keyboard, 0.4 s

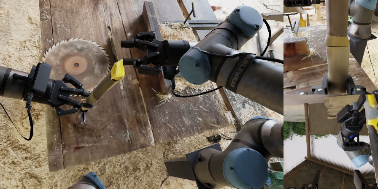R 8 392 286, -100 0 -9, 9 -1 -100, 54. L -95 535 191, 89 45 -3, -3 0 -100, 31. Camera 724, 13 91 38, 99 -14 0

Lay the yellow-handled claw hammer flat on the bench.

L> a37 f58 s19 k1 q4 j16 x31
